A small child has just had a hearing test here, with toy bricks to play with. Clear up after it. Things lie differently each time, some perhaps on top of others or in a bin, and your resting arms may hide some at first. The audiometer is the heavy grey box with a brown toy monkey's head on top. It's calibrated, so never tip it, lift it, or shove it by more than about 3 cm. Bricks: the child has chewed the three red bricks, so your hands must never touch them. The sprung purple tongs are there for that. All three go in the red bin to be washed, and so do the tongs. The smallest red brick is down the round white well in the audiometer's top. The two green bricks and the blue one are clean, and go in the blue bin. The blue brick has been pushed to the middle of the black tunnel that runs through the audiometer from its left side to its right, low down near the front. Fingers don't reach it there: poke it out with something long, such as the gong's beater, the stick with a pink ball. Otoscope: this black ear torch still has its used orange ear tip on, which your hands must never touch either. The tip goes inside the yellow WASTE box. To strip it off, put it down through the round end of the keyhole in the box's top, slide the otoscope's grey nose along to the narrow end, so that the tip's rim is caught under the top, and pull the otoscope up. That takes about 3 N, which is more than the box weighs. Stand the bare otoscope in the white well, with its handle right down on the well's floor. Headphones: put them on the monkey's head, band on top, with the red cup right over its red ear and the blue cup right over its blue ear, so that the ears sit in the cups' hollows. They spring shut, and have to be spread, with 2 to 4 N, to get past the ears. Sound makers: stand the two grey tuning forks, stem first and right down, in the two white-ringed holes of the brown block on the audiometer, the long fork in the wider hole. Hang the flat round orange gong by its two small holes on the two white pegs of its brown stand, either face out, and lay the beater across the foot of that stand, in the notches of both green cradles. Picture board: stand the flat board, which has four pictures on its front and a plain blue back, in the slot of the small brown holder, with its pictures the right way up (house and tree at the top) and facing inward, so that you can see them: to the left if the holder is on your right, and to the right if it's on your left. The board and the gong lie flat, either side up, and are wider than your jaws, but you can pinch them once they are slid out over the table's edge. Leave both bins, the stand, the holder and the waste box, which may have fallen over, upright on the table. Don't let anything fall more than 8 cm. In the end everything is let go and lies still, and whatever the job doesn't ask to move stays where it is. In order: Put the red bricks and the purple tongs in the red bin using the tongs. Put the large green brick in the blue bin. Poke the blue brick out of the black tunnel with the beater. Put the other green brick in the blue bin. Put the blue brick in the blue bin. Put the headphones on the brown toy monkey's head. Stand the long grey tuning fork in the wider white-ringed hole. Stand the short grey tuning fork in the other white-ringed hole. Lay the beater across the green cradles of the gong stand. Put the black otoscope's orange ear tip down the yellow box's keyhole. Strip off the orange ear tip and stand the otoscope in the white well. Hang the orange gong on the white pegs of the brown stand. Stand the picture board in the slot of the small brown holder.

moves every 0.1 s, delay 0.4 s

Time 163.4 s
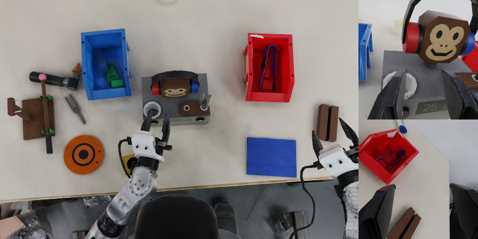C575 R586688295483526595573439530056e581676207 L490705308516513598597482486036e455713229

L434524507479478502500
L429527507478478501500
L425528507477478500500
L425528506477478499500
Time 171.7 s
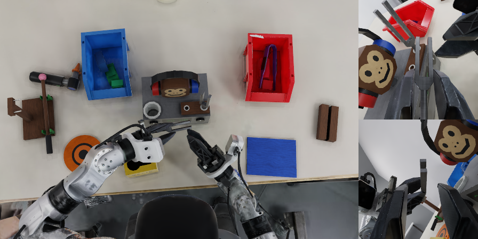C575 R509700294435459564505582557030e556711223 L501700297581536546524551418018e432691244

R496499505
R496500505
R495499506
R494498507
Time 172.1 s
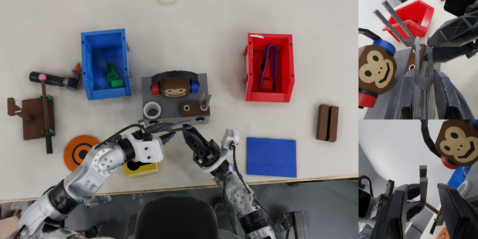C575 R506698297435459564506582558030e554711226 L501700297581536546524551418018e432691244

R495499506
R497500504
R499501502
R499501501500501499471
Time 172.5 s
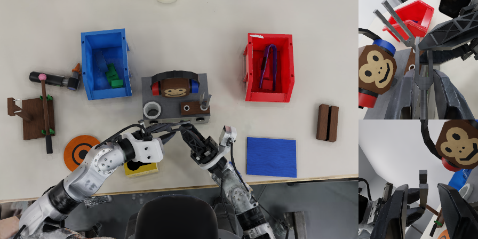C575 R505698299435459564506582557030e553712227 L501700297581536546524551418018e432691244

R499501501500501499471
R499500501500501500485
R500500501500500500494
R500500501500500500494
